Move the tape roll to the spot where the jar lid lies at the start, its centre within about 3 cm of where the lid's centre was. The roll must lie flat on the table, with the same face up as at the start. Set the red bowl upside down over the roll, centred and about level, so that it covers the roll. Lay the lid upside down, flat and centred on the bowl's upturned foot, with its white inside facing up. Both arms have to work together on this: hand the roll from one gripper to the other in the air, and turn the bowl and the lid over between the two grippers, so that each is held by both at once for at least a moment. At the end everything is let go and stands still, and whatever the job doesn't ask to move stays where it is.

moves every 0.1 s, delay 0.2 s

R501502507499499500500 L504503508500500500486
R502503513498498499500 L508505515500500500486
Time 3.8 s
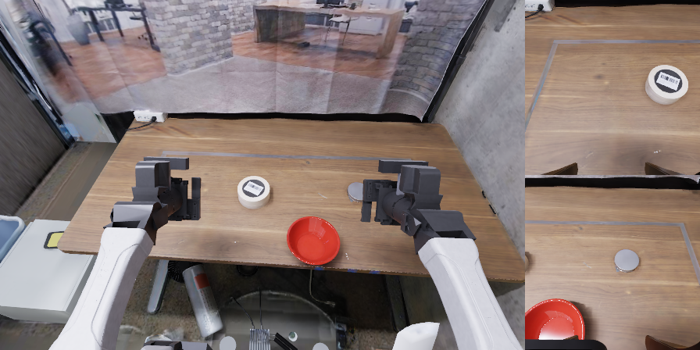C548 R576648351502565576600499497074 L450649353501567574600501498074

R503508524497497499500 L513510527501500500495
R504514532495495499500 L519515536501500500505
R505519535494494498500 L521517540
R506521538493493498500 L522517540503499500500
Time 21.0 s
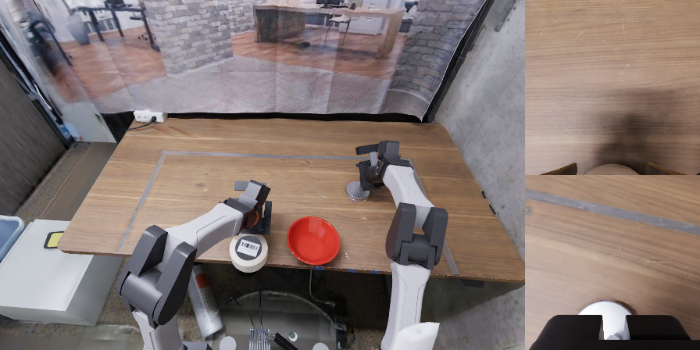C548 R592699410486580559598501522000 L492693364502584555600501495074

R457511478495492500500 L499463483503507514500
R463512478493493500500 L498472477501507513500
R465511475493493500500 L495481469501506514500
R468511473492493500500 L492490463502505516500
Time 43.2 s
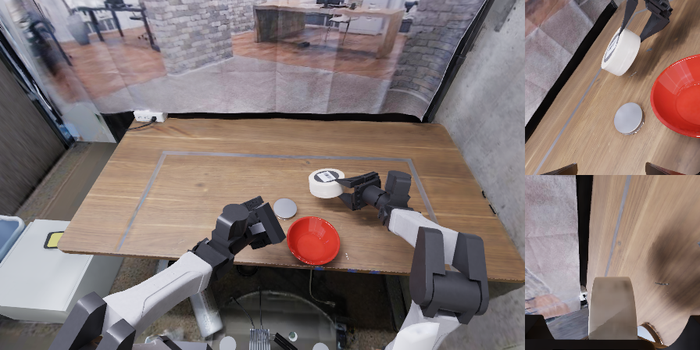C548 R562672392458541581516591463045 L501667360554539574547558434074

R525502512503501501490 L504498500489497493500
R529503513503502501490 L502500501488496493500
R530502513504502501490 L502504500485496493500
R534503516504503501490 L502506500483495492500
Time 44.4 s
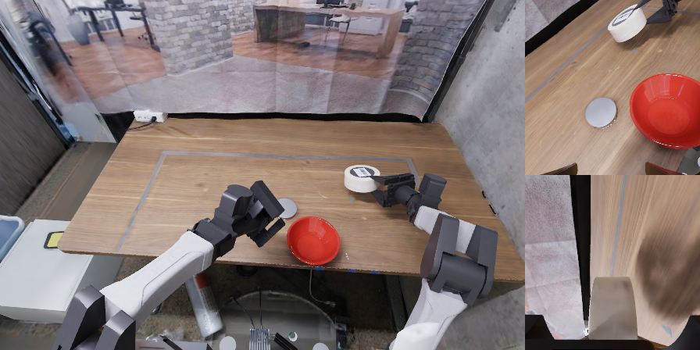C548 R595680401473539588508592462045 L504667356558556559561519423074

R497511503503497500490 L502504499490497495500
R496509503504497500490 L501503501493497496500
R496511502503497500490 L501501503495498497500
R495512501502497501490 L501500505496498497500
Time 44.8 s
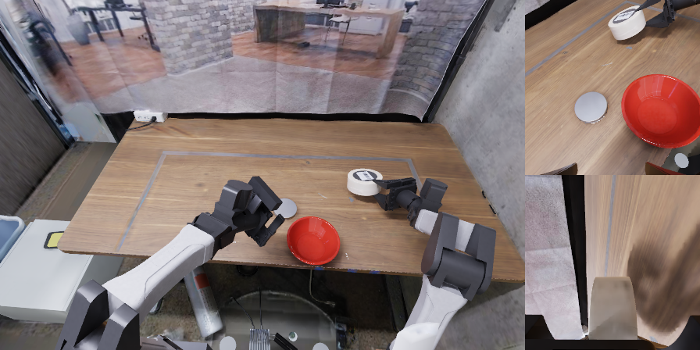C548 R597684402474538589508592463045 L505669354559560554563509423074

R495511499502497501490 L501500506497498497500
R494511499501497501490 L501499507498498498500
R494512498501497501490 L501499507
R494515498501497501490 L500499507
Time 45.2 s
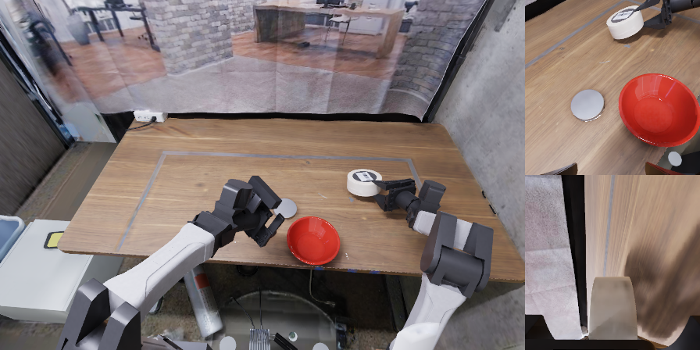C548 R597686403474537589509593464045 L505669354559561553563506423074

R494514497500497501490 L500499507
R494512496500497502490 L500499507
R493510496500497502490 L500499507
R493509496500497502490 L500499507
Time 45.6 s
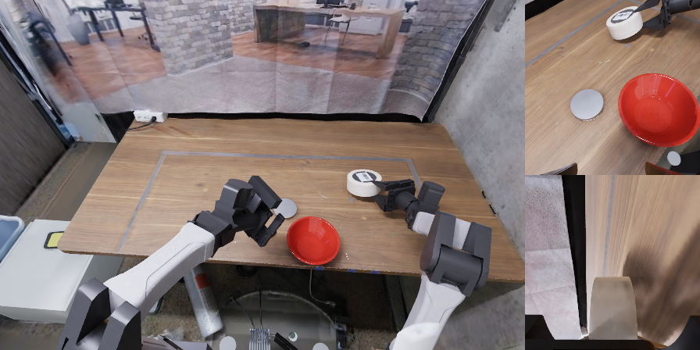C548 R598688403475537590509593464045 L505669354559561553563506423074

R493510496500497502490 L500499507
R493510495499497502490 L500499507
R493511495499497502490 L500499506
R493511495499497502490 L501498504
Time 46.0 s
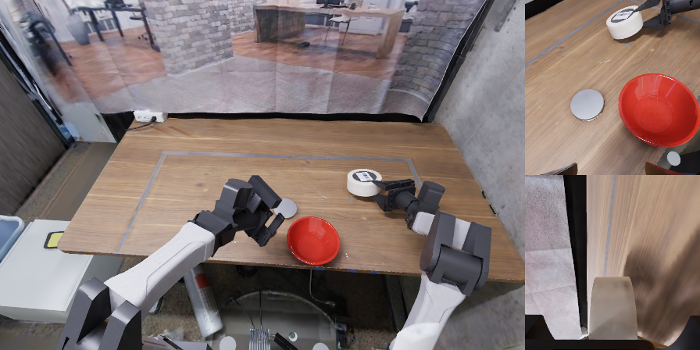C548 R598687403475536590509593465045 L505669355559561553564505423074

R493511495499497502490 L501498502
R493511495499497502490 L501498502
R493511495499497502490
R493511495499497502490
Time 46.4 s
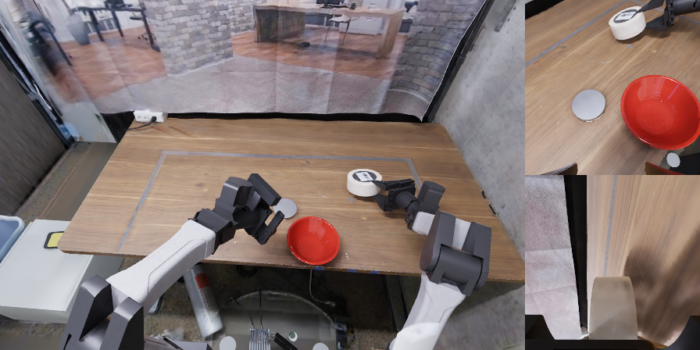C548 R598687403475536590509593465045 L505669355559561553564504424074

R494510496499497502490
R495506497
R496505498
R497504498
